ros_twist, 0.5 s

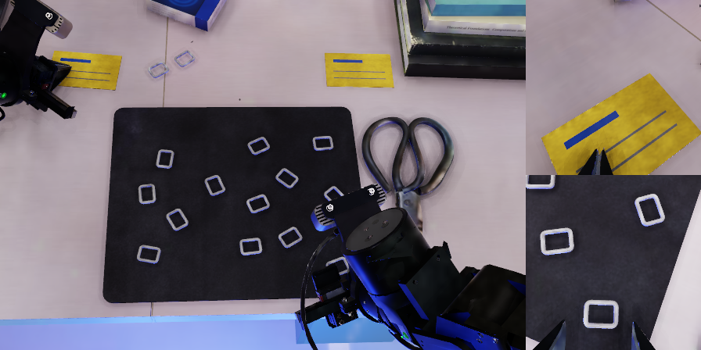R 232 -144 29, 51 19 -84, 37 -93 1, 39. L 515 193 12, 60 -49 -63, -64 -77 -1, 0. Camera 4 -7 703, 46 -7 -89, -4 -100 5

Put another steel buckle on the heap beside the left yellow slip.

right_twist: {linear: {x: -0.002, y: -0.001, z: -0.001}, angular: {x: 0.00, y: 0.00, z: 0.00}}
right_gripper: {position: 0.041}
left_twist: {linear: {x: 0.000, y: -0.001, z: 0.000}, angular: {x: 0.00, y: -0.01, z: -0.01}}
left_gripper: {position: 0.000}
